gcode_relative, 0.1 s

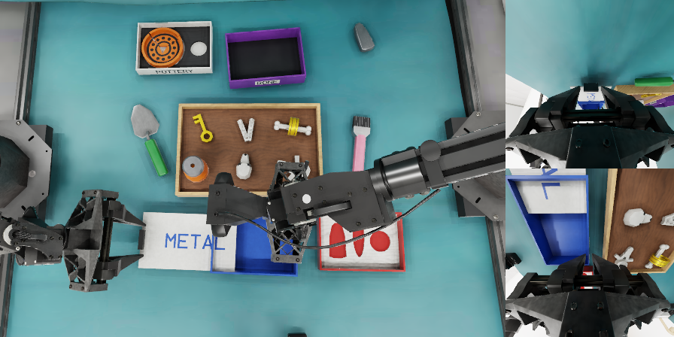R -86 -59 44, 0 0 -100, 100 -8 0, 13. L -123 203 45, -3 -50 -87, 100 -6 0, 47. Camera -128 -3 673, 20 0 -98, -2 -100 0

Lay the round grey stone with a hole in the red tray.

T1 G91 G1 X0.4 Y-0.3 Z4.2 A0.0 B0.0 C0.0 S11.7
T2 G91 G1 X0.3 Y0.5 Z4.9 A0.0 B0.0 C0.0 S47.5
